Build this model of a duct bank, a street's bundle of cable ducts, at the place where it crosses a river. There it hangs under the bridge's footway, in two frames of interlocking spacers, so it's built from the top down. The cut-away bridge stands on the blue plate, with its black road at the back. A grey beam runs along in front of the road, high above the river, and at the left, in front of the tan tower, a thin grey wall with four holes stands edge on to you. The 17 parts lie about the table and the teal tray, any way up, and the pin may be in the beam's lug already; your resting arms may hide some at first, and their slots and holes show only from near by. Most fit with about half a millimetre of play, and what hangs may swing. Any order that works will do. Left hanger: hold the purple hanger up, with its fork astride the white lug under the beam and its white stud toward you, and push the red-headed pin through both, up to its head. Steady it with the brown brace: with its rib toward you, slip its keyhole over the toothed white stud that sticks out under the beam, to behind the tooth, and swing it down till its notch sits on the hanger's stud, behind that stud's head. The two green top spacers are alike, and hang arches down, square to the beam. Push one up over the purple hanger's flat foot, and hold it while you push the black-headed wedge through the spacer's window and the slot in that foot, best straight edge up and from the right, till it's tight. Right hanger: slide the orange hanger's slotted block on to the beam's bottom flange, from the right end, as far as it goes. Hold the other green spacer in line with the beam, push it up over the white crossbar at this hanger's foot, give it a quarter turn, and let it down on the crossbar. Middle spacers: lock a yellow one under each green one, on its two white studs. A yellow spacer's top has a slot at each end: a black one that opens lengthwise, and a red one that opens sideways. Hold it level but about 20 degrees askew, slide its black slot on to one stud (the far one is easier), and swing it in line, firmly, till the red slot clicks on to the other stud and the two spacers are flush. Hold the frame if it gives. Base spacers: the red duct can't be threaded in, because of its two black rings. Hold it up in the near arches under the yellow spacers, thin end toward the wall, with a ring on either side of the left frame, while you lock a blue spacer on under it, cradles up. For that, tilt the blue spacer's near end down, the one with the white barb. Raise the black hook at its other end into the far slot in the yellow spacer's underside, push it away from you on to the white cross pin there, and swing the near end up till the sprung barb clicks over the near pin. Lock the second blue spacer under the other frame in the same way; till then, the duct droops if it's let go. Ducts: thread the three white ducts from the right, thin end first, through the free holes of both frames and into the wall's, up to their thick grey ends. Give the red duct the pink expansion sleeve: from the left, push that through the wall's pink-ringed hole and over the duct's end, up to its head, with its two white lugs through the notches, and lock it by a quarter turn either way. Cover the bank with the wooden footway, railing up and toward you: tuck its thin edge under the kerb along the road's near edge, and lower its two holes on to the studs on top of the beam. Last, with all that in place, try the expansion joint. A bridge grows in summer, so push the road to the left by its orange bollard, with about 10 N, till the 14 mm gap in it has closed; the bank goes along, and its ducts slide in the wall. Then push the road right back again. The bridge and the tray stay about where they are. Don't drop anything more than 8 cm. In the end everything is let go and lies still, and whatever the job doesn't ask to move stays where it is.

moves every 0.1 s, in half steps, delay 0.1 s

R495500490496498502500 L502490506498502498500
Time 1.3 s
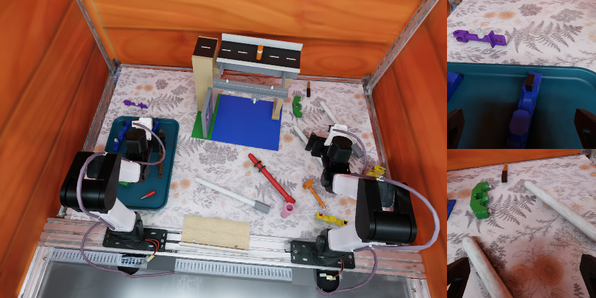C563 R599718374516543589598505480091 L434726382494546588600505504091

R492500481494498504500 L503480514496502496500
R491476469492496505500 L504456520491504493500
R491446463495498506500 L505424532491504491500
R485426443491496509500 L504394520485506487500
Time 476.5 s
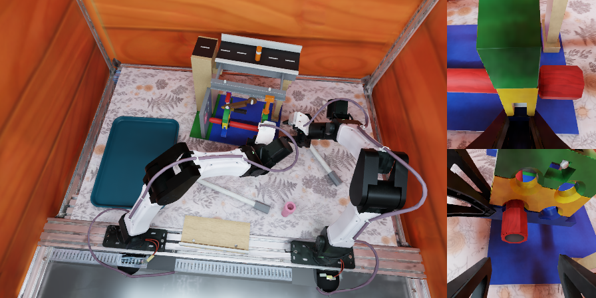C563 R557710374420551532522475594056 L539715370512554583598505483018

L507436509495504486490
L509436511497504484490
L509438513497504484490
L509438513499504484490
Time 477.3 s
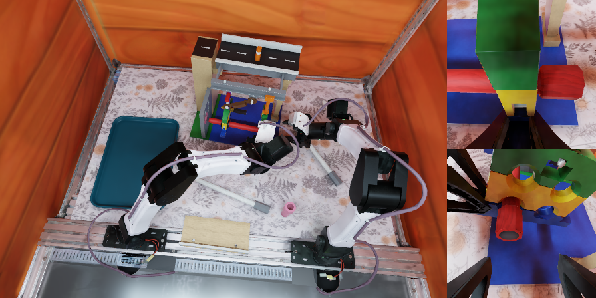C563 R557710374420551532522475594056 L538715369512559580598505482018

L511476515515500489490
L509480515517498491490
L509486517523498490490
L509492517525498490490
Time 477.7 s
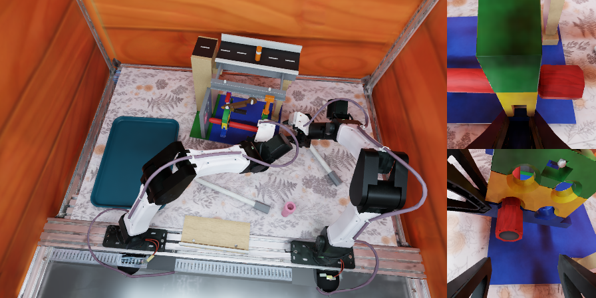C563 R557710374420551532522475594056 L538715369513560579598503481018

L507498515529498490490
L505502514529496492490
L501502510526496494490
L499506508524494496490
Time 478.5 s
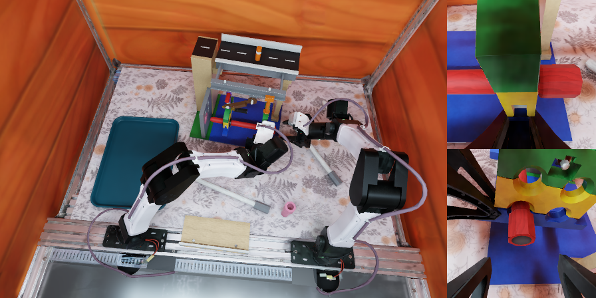C563 R557710374420551532522475594056 L540715372519549585598498479018

L494524502520492500490
L496522500518492503490
L496522500516492503490
L496520500514492503490
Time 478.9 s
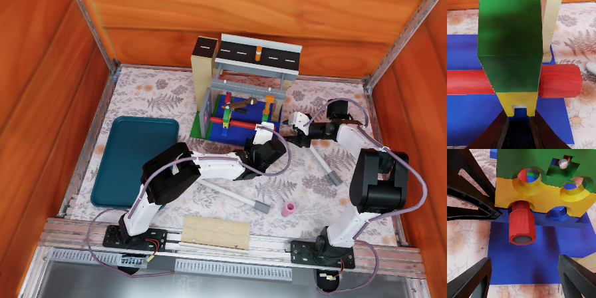C563 R557710374420551532522475594056 L540716372520547586598498478018

L496522500514492503490
L496522498514492503490
L494520500512490503490
L496516498508492501490
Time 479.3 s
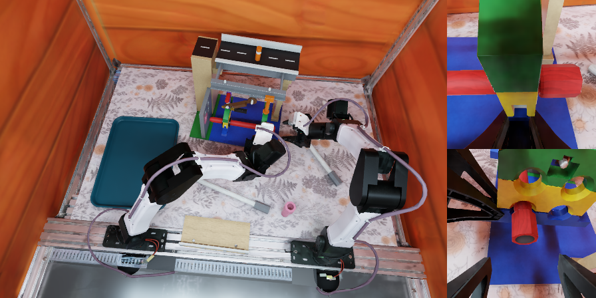C563 R557710374420551532522475594056 L540717373518543588598500480018

L498510496504496502490
L498508496
L498506494
L498506494
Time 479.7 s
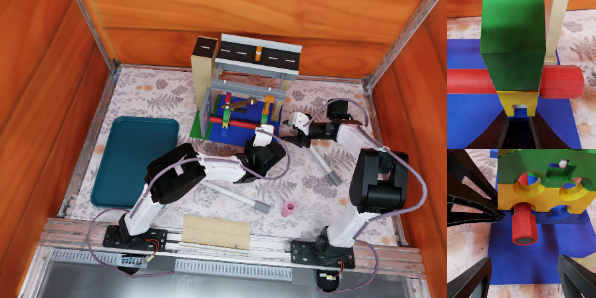C563 R557710374420551532522475594056 L539717374516541590598500482018

L498506494
L500506494
L500506496
L500506496
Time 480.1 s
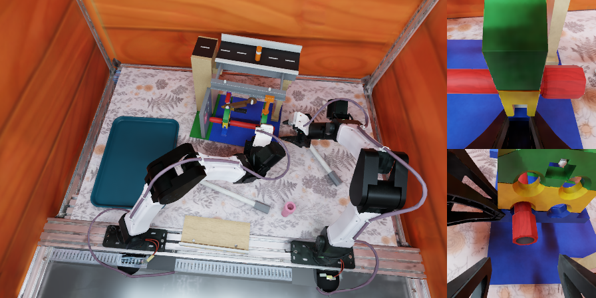C563 R557710374420551532522475594056 L539717374516540590598501482018

L500506496
L500506496
L500506496
L500506496
L500506496
L500506496
L500504496
L500504496
L500504498
L500504498
L500504498
L502490500494502498490
L504476502490502497490
L504472500484502499490
L502470500480502500490
L500466500478504500490
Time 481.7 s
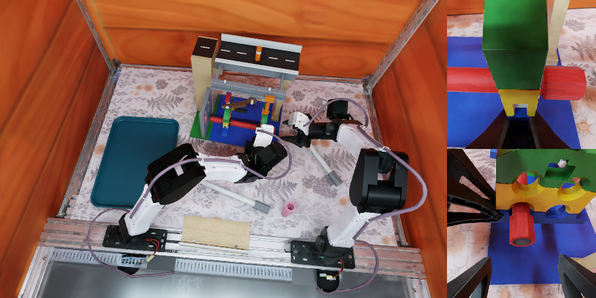C563 R557710374420551532522475594056 L539717373515542589599500483018

L500464500476506500490
L502460500478506498490
L502456502480506496490
L502452504481506493490
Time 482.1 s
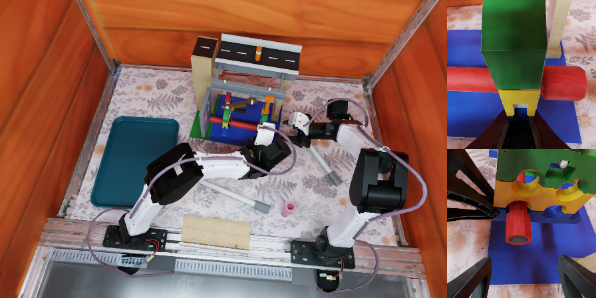C563 R557710374420551532522475594056 L539716372511550586599503485018

L502448506483508491490
L504444506485508489490
L505440508487506489490
L505436512489506489490
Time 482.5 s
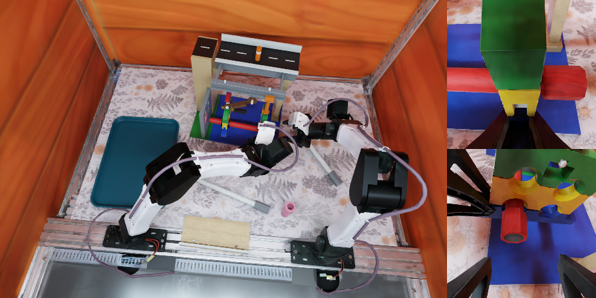C563 R557710374420551532522475594056 L538716370511554583599505484018

L505432514489506487490
L507432513491504485490
L509432513493504485490
L509432515495504482490
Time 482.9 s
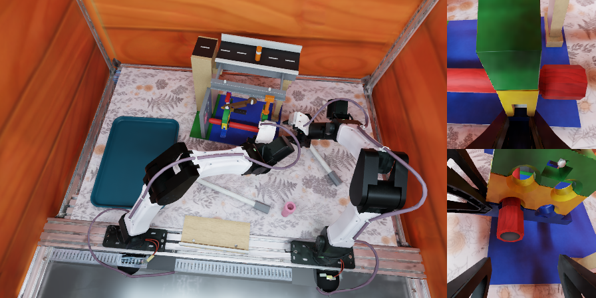C563 R557710374420551532522475594056 L538715369510558581598507484018

L510434519497504482490
L510434519498504480490
L510434519498504480490
L510434519498504480490
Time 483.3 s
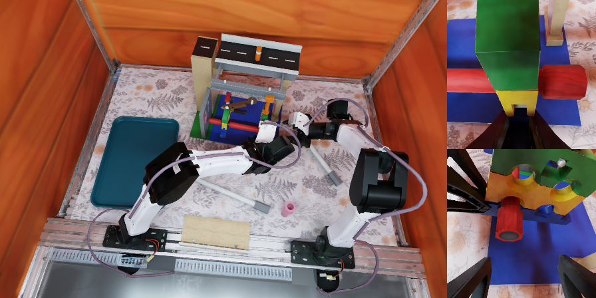C563 R557710374420551532522475594056 L538715369509559580598507483018

L511436515500504480490
L513458517509502483490
L513476517515500487490
L511480517519500488490
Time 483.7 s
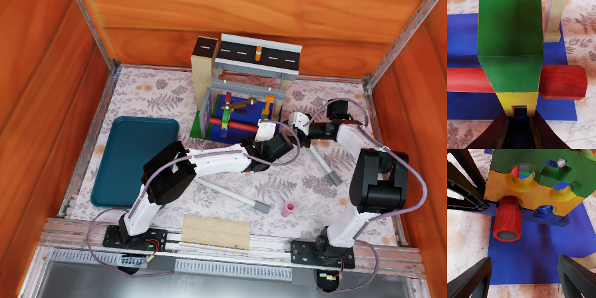C563 R557710374420551532522475594056 L538714369512562577598505481018

L512486519523500488490
L512494519525500488490
L509500517527498490490
L507504515529496492490
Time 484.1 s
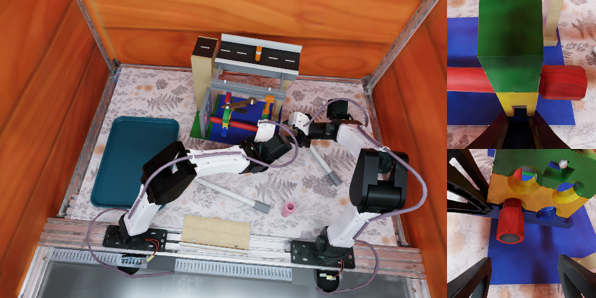C563 R557710374420551532522475594056 L539715370515559580598502480018

L503502512526496494490
L499506512524494496490
L495516510524494498490
L495520508522494500490
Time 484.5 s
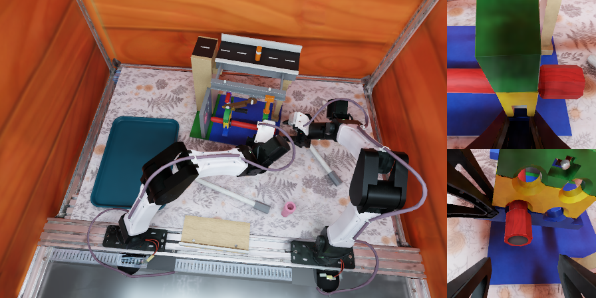C563 R557710374420551532522475594056 L540715371517554583598499480018

L495522508522494500490
L493526507522492500490
L493526507520492500490
L494524504516492503490
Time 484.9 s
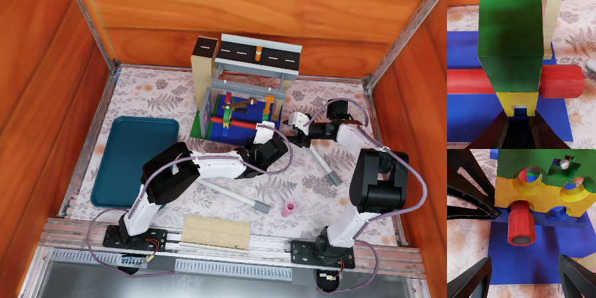C563 R557710374420551532522475594056 L540715372519549585598499479018

L494522504514492503490
L494522504514492503490
L494522502514492503490
L494522504514492503490
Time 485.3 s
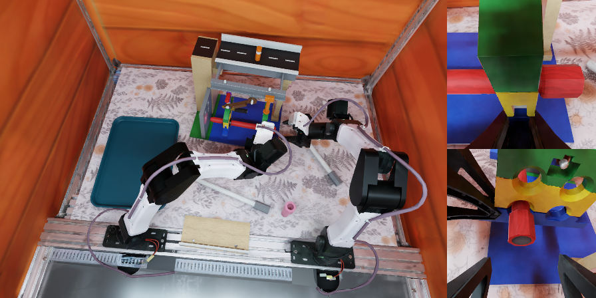C563 R557710374420551532522475594056 L540716372519548586598499479018

L496520502512492501490
L496518502508494501490
L496516500
L498514496
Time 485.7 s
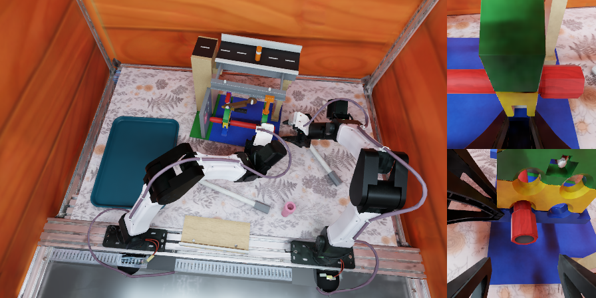C563 R557710374420551532522475594056 L540716373517543589598500482018

L498512496
L498512494
L498512494
L498512494
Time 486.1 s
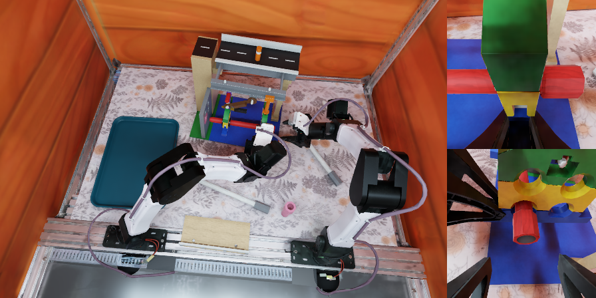C563 R557710374420551532522475594056 L539717374516541590598500482018

L498512494
L498512494
L500512494
L500510496
L500510496
L500510496
L500510496
L500510496
L500510496
L498510496
L498510496
R512512495498504496500 L500494496488502501490
R523524488494508495500 L502476496478502500490
R549528482491516493505 L502474496476502502490
R572528478489522491505 L500474496476504502490
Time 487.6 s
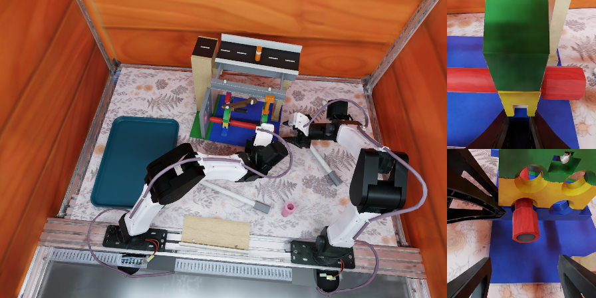C563 R558711373421552532523477595056 L539717373514545588599500484018

R604522469489532489506 L500472500484504497532
R619514460491538489500 L500472502488506495532
R630514441489542489500 L500470506492506495525
R631516431487544487500 L507458511497504490500
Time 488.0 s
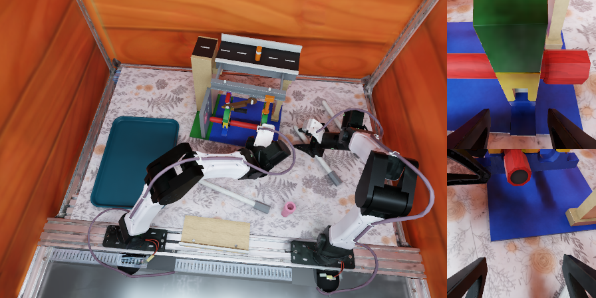C563 R574717369429557541539483590063 L538719371512553584599504483048

R624524416483544489500 L509452515501502486500
R617528404479546490500 L509450517503502486500
R604532391477546492500 L505452510503500488500
R595534384477548494500 L498458500505500494500
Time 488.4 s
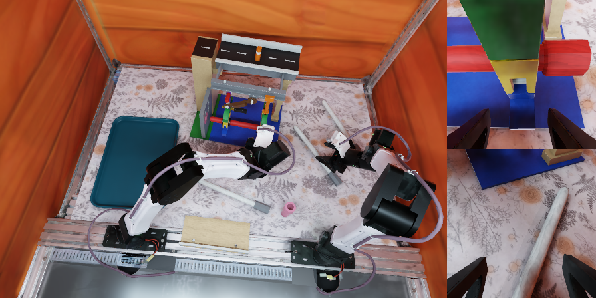C563 R596720357444563553562490578063 L539720370513555583598504482049

R580532379478546496500 L495460484506498496500
R568532378478546498500 L491468469
R548526394480538500500 L487476459
R531522407482532499500 L482480453
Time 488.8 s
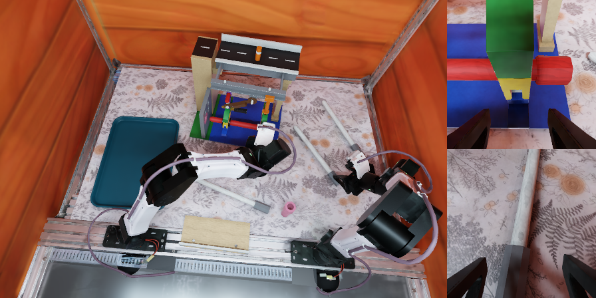C563 R609725341458568560580496560063 L539715369515554583598501481049

R515514433488522499500 L479490470504496504500
R506510451492514499500 L477498490506494504500
R500504470494506498500 L476502502506492504500
R494504480 L478500506506492504500
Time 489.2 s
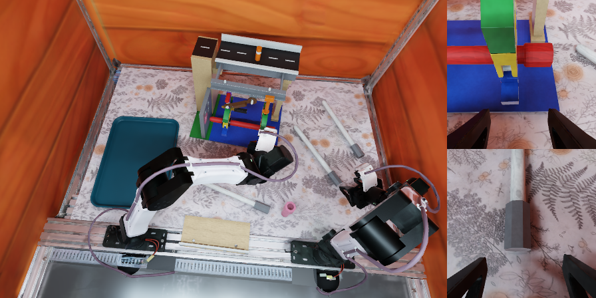C563 R615727330468572562589500546063 L540713362518554582598500479049

R493502485 L483496507506492502500
R493502487 L482494505506492502500
R493502487 L482494505506492504500
R493502487 L484496505506494504500
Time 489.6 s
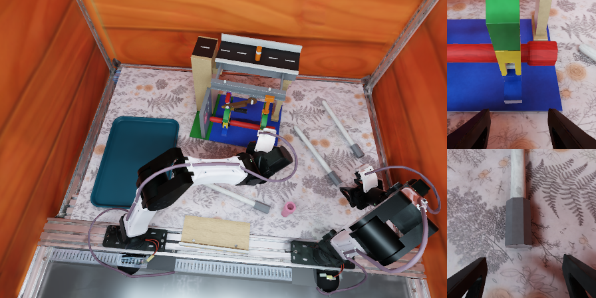C563 R615727329468572562589500546063 L539713362517554583598500480049

R495502488 L490496503
R497502492 L494496502
R500502496 L500494502
L502496502
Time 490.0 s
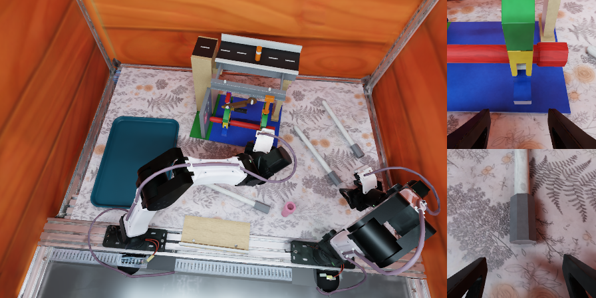C563 R614727328469573561589500546063 L537713363514552584598502483049

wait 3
R499502508504500502500
R499504516506500504500
R498506520506500504500
R500508524508500501500
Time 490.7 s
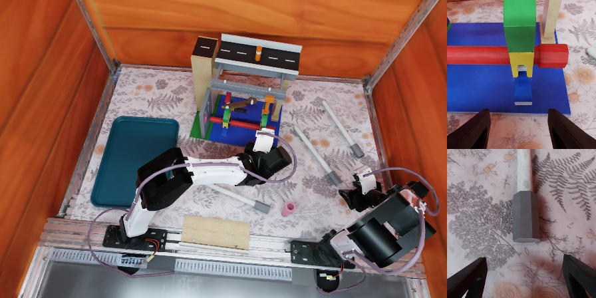C563 R614728327468573560589501546063 L537713363514552584599502483049

R500510526508500503500
R496512526506500504500
R496510528508500503500
R494508529508500503500
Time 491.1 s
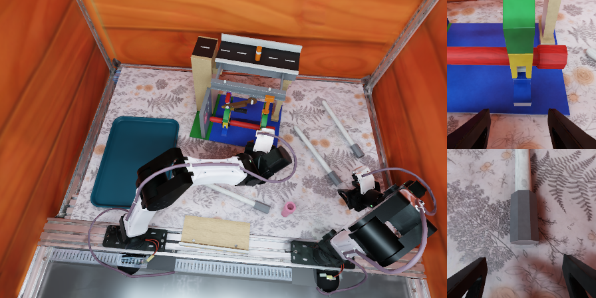C563 R614729328469573561589500546063 L537712363514552585599502483049

R496508528508500505500
R496508530508500505500
R498510526506500504500
R500510522504502502500
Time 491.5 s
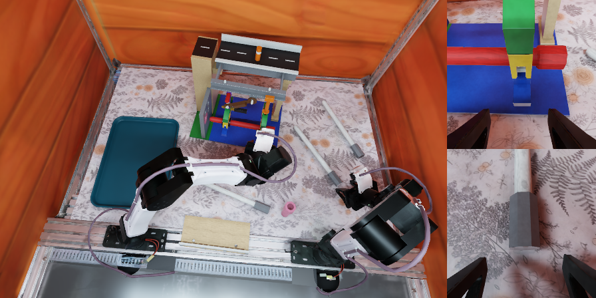C563 R613731330469573561589500546063 L537712363514551585599502483049

R500510522
R500510522
R500510522
R500510522
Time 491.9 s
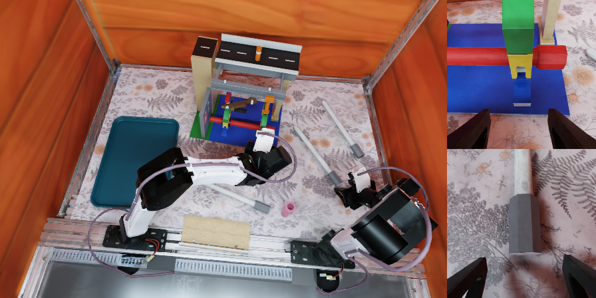C563 R612732331469573561589500545063 L537712363514551585598502483049

R500508522
R500510522
R502510520
R502510520
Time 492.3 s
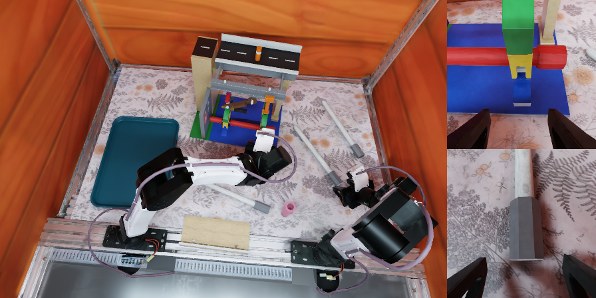C563 R611733332468572561589501545063 L537712363514551585598502483049

R500510520
R500510520
R498510520
R497510518
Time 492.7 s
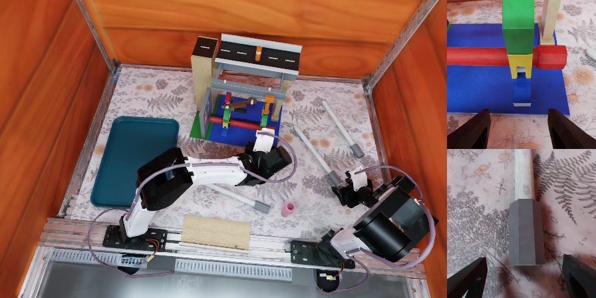C563 R611734333468572561589501545063 L537712363514551585598502483049

R497510518
R499510516502500500500
R499508516
R499506514
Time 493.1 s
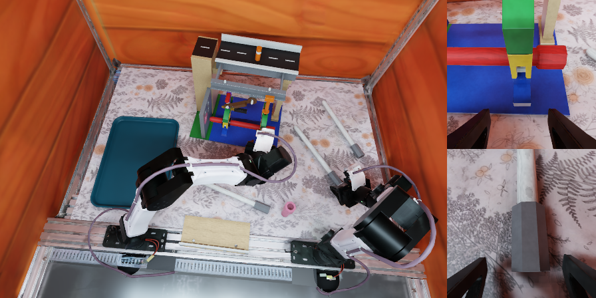C563 R610735333468572562589501545063 L537712363514551585598502483049

R499506514
R501504514
R503504514
R505504514
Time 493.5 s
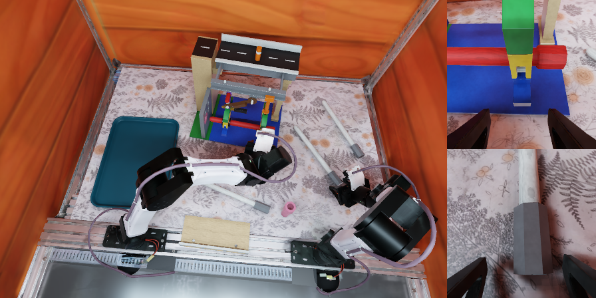C563 R609735334467572561589502545063 L537712363514551585598502483049

R503504512
R503504510
R503502508
R502500504
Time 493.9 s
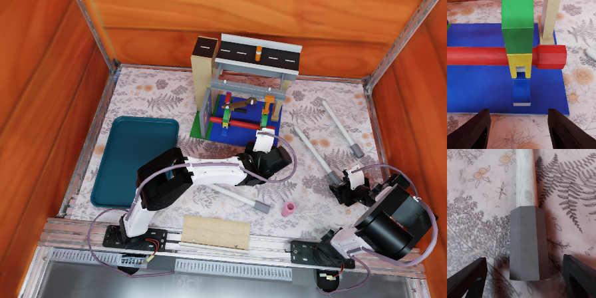C563 R609736335468572562589501545063 L537712363514552585598502483049

hold
hold
hold
R500500500498498500460
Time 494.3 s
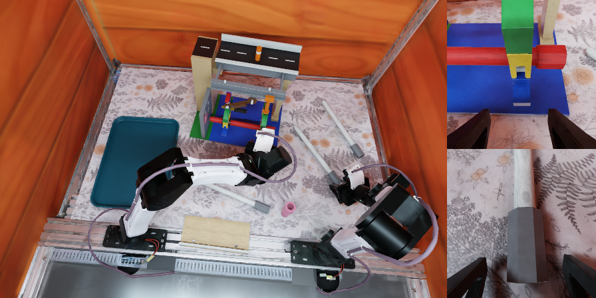C563 R610736335468571562589501545063 L537712363514552585598502483049

R500500500498498500460
R500500500498498500460
R502498502500498498472
R502498502500498498472
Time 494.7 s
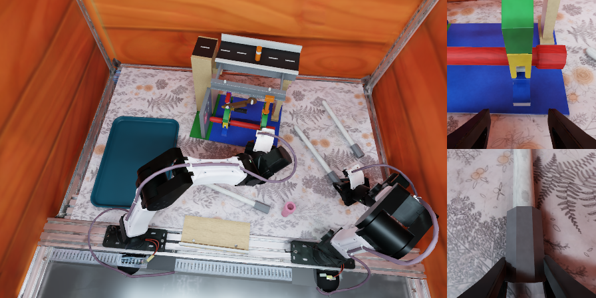C563 R610736335468571562589501545028 L537712363514552585598502483049

R502498502500500498472
R502498502
R502498502
R502498502
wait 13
R504482502
R506466504502500498490
R504448504
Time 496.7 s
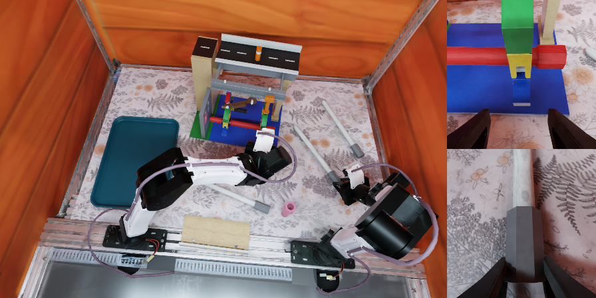C563 R610735335469572562589500545028 L537712363514552584598502483049

R496434500
R486416501507496507490
R478400502511492511490
R485418511517486507490
